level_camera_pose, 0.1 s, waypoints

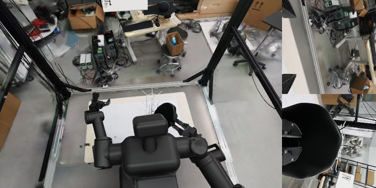R 206 1108 460, -67 23 70, 68 -19 71, 21. L -360 1262 749, 14 57 81, 98 1 -18, 108. Camera 1452, -2 85 53, 100 2 0
R551777365433523570568481571021 L410816437514557581598501482108

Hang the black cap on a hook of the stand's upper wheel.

R552779365433524570568482571000
